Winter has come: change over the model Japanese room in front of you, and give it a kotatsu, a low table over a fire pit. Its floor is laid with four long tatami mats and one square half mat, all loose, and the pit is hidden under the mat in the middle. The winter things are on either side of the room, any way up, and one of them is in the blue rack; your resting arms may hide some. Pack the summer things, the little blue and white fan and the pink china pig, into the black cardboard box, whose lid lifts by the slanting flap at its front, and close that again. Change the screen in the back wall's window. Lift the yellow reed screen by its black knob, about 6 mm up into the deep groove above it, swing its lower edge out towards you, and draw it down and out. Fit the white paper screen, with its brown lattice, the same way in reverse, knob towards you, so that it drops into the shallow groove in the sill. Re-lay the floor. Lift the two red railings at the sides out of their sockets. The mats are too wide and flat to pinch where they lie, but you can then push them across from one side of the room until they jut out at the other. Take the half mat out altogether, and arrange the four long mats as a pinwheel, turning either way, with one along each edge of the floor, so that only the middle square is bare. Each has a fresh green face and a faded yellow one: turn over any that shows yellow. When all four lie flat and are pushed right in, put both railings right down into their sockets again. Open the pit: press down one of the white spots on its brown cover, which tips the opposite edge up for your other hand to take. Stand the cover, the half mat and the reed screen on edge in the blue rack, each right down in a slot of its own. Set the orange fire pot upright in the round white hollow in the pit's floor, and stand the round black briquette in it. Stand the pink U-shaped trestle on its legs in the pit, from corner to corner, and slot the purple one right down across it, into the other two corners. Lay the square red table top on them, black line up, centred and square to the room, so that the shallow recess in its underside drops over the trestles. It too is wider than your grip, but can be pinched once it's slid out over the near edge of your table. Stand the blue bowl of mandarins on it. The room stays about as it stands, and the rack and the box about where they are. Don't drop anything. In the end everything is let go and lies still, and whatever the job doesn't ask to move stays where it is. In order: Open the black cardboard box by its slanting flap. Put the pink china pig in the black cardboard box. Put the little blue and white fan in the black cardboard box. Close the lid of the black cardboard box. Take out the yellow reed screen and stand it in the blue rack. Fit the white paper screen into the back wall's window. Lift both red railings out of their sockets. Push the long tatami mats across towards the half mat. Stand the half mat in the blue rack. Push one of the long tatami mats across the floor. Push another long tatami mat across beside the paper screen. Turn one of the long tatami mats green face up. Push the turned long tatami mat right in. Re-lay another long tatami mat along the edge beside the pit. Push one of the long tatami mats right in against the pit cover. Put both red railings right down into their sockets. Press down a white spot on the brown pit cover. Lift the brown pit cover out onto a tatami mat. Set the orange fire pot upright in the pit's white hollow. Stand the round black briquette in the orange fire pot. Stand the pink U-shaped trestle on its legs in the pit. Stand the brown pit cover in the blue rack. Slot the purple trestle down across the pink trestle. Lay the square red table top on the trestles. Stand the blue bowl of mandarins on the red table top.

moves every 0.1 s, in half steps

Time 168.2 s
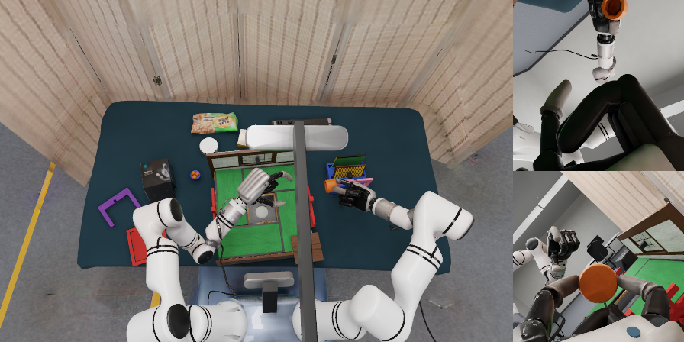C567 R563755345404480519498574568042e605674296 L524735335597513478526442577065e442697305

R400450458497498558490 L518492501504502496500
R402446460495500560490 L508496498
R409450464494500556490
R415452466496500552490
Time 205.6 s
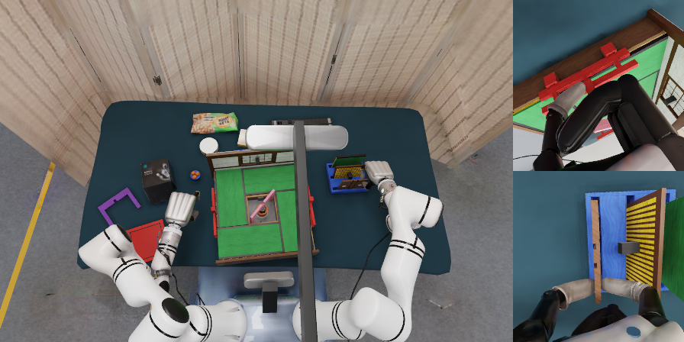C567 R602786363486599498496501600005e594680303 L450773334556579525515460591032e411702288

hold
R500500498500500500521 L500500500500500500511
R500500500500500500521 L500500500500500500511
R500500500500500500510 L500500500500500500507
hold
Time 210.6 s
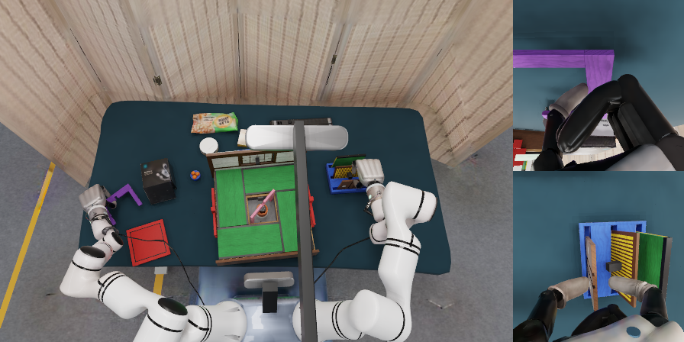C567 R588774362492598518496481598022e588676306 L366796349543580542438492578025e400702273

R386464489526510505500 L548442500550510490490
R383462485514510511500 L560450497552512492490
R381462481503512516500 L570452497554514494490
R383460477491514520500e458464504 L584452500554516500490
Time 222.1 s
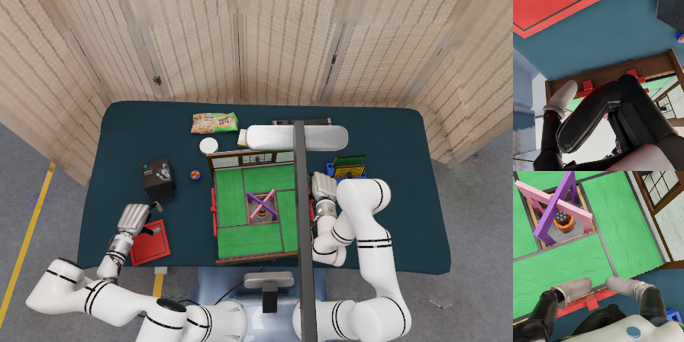C567 R542762346459590518526493596015e562669308 L417777323572568511504480598052e393689266

R585518514513464517500 L426570503460468502500
R584510496499468520500 L426570505460468502500
R560506491495478514500 L432564505464472504500
R540504492496486506500 L438556505468474505500
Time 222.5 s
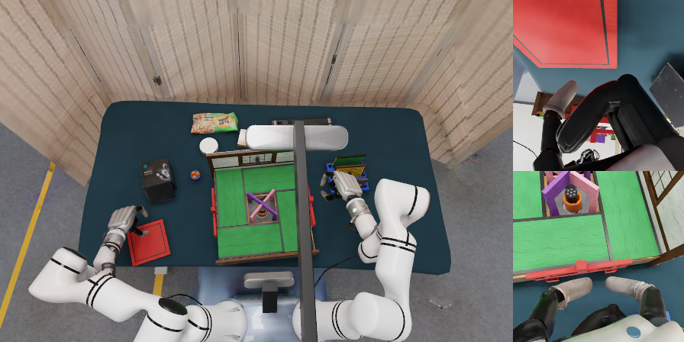C567 R558765347444582510505491599015e584672306 L400793324569572507478511597052e396686271

R512500495498494504500 L458538504476482501500
R508500500 L478524503486490501500
L492512502494496502500
L500504502
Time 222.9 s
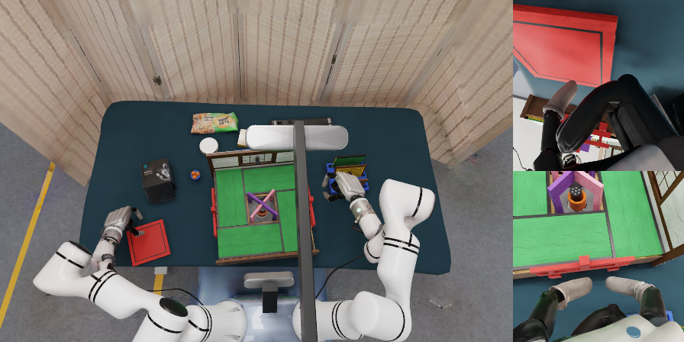C567 R560765346444582509504492600015e586672305 L396798324568573506471520594052e397686274

hold
Le496500492
Le496500492
hold
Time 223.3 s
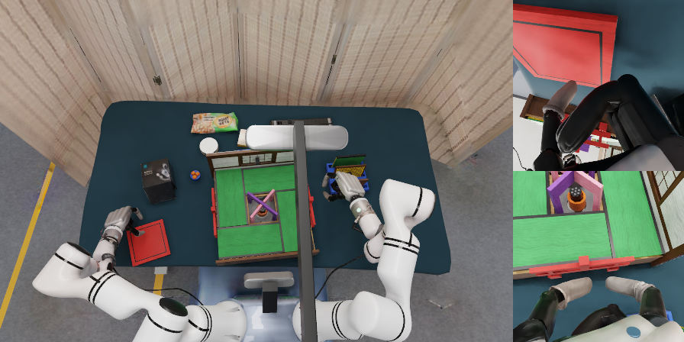C567 R560765346444582509504492600015e587672305 L396798324568573505471520594052e397686274

hold
hold
L500512498
L502526496
L509530482
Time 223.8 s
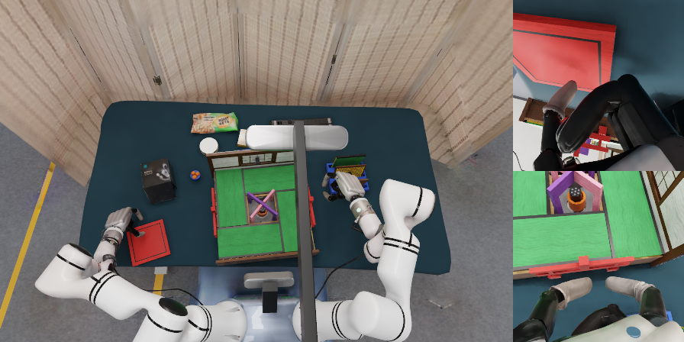C567 R560765346443582509504492600015e587672305 L396801323568573505471520594052e397688273

L513524473
L514514465
L516506459
L514502457
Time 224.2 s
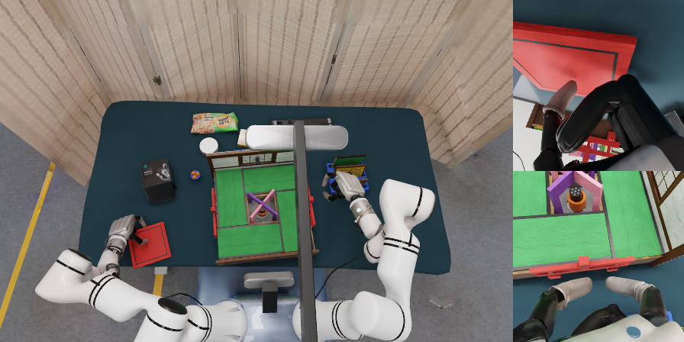C567 R560765346443582509504492600015e587672305 L399803317568573505472519594052e395691270

L512500456
L510500460
L509500466
L507502480
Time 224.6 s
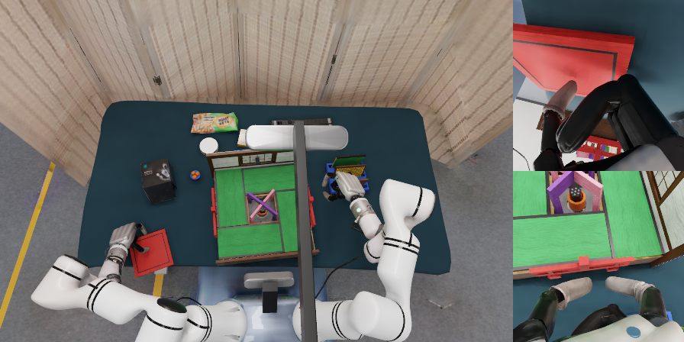C567 R560765346443582509504492600015e587672305 L401803310568573506471519594052e394691268

L502502492
hold
hold
L498492508500500500471
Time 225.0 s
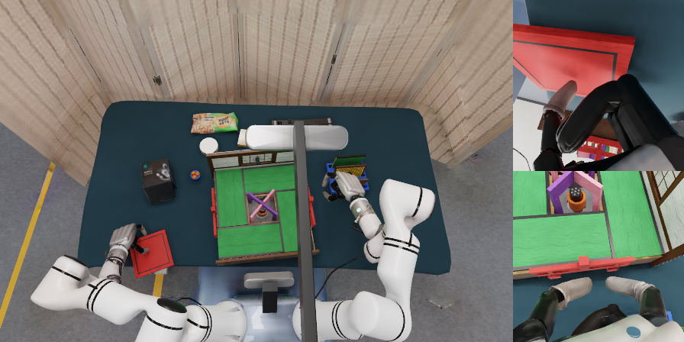C567 R560765346443582509504492600015e587672305 L401803310568573505471520594048e394690267

L495482518500500500471
L490470510497490488489
L486464493493478476500
L483472475489470472500
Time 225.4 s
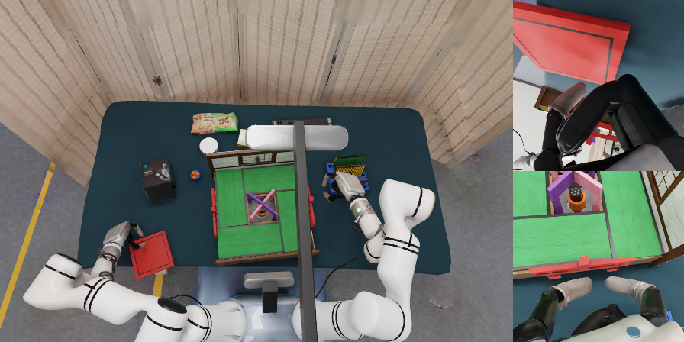C567 R560765346443582509504492600015e587672305 L399797310576564512463527589028e394684267

L486482465487466467500
L488482459486464465500
L486476461487464467500
L486472461487462467500
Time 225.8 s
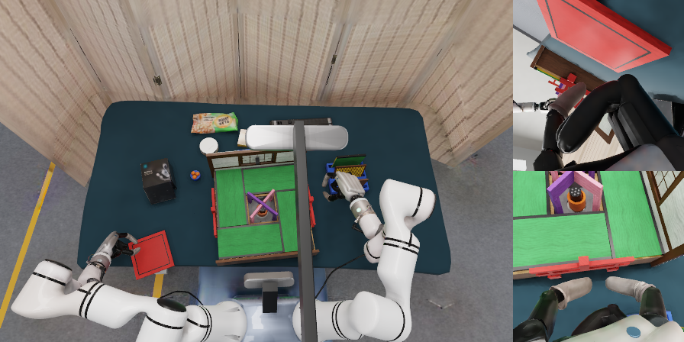C567 R560765346443582509504492600015e587672305 L397793304584546528451544576028e392679263

L486474457486462465500
L484482455485464467500
L482488455485466469500
L482498453485464467500
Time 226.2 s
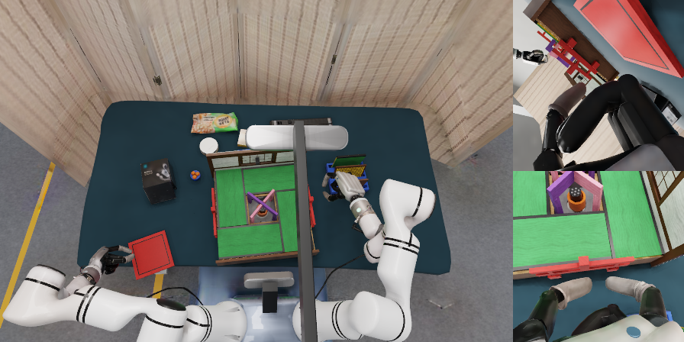C567 R560765346443582509504492600015e587672305 L393788295581524554446567551028e392676260

L482508453487464467500
L486522451487464467500
L490530452488464465500
L492538454488466463500
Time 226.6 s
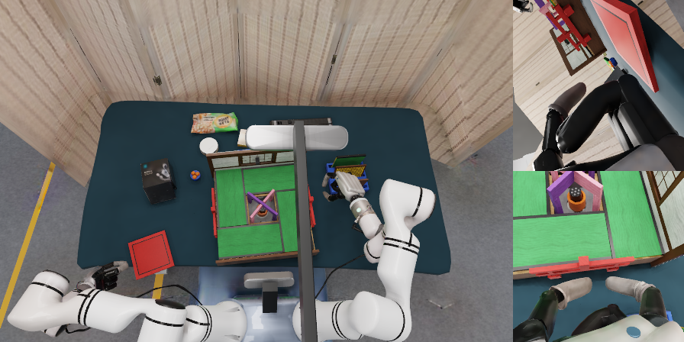C567 R560765346443582509504492600015e587672305 L389791287566510575454584529028e391684257

L496546454488466463500
L506552456490466464500
L512552458490466464500
L522548465488466461500
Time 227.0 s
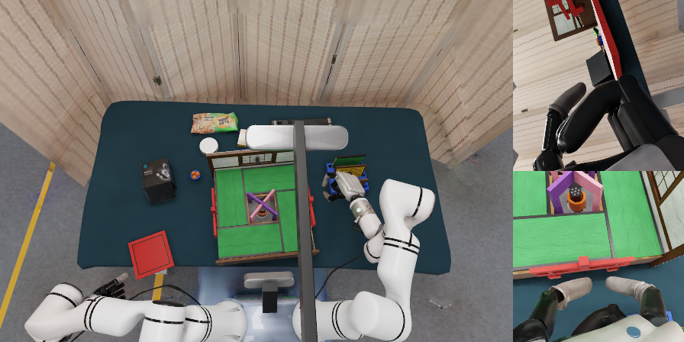C567 R560765346443582509504492600015e587672305 L389801279543501590474596511028e392699253

L527544471488466461500
L543534486490470462500
L556522494490470462500
L546510510495484478500
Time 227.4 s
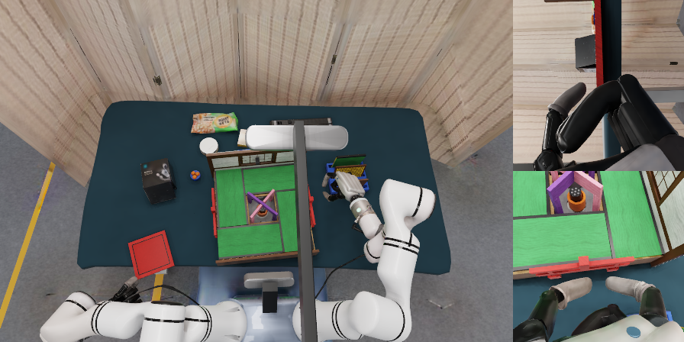C567 R560765346443582509504492600016e587672305 L397807277522500598499600500028e394709250

L531504517498496494500
L511500517
L502498508
hold
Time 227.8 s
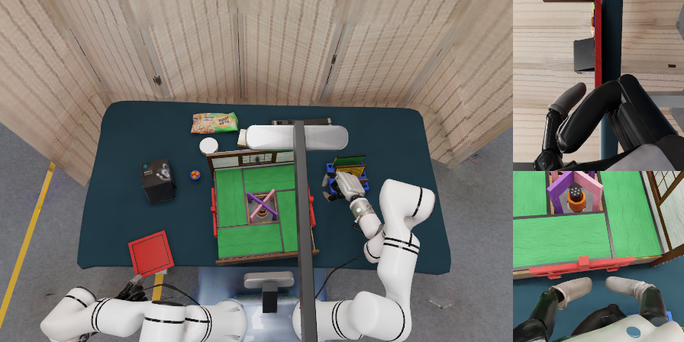C567 R560765346443582509504492600016e587672305 L400807279521501598500600499028e394708252

hold
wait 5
L506500506
L512500511
L519500517
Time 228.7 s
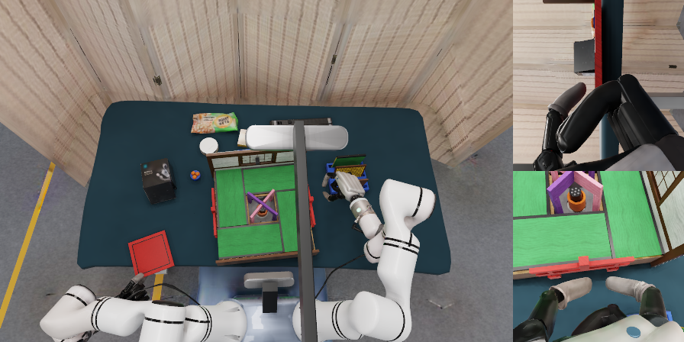C567 R560765346443582509504492600016e587672305 L401807281521500598500600500028e394707253

L525500521502496500500
L519500521
L511500515
L504500508
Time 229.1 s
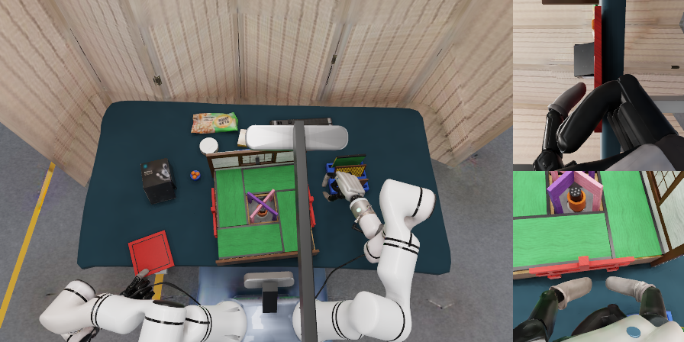C567 R560765346443582509504492600016e587672305 L405807284519499598500600501028e394706256

hold
hold
hold
L500500500500500500472
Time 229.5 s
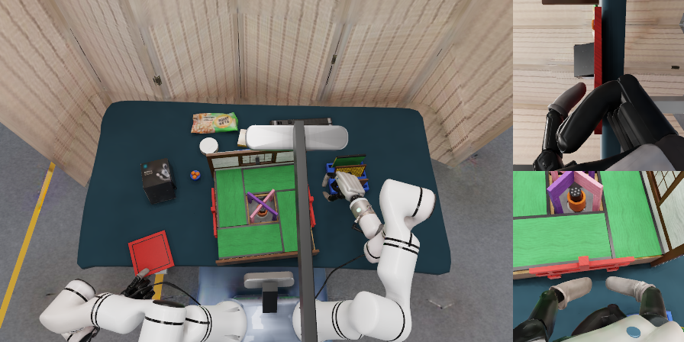C567 R560765346443582509504492600016e587672305 L405807284519499598500600501028e394706256

L500500500500500500472
hold
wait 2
L500488500
L500476500
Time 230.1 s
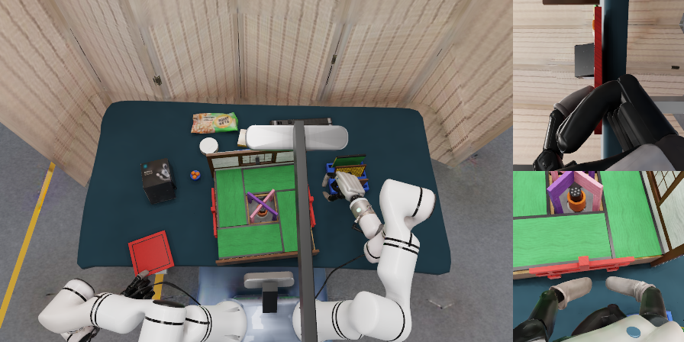C567 R560765346443582509504492600016e587672305 L405806284519500598500600500007e393703256

L516450509502498504497
L533428515506494506497
L555418530508490506497
L569420535510490508497
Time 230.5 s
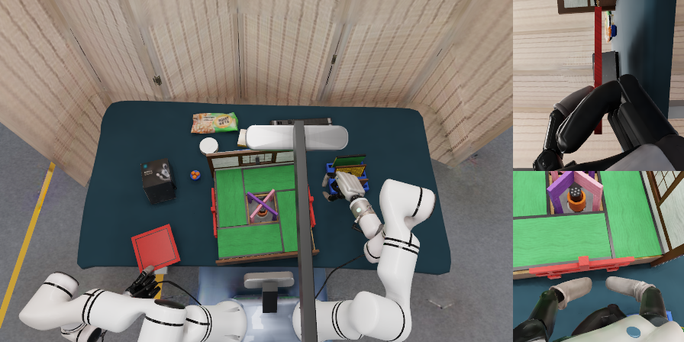C567 R560765346443582509504492600016e587672305 L415792288518496598494600505007e391689259

L581426536506494502497
L581432532502496498497
L589440534500506496497
L595448534498512492497
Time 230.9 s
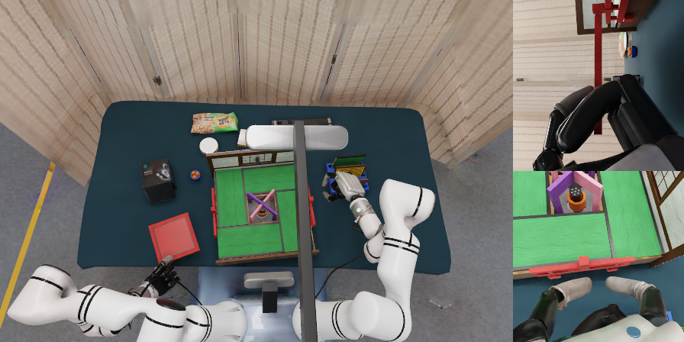C567 R560765346443582509504492600016e587672305 L434779294520495598496600506007e392678262

L601458534494520490497
L605464535493522488497
L606470539495526488497
L608476541493526486497
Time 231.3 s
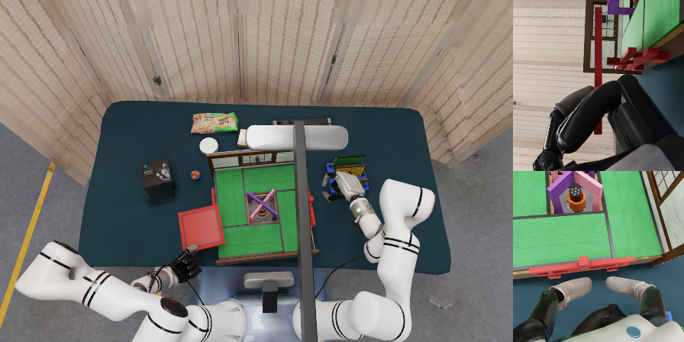C567 R560765346443582509504492600016e587672305 L455772301534497594505600501007e398673274

L608480543493524488497
L612482543494524490497
L612486545496518494497
L612486547498516498497
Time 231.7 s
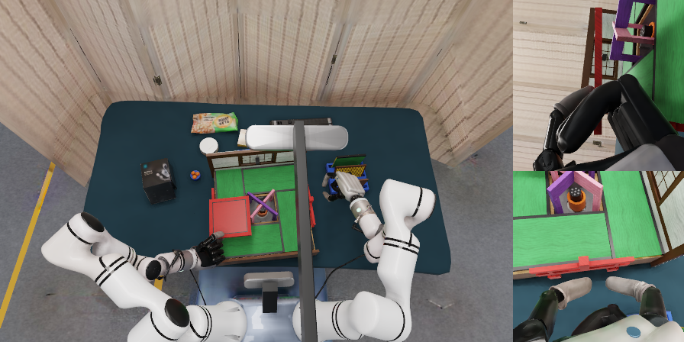C567 R560765346443582509504492600016e587672305 L477769311547499588511599495007e411670288

L612486549500508502497
L610486553504504506497
L600492550507496514497
L594498550511488519497
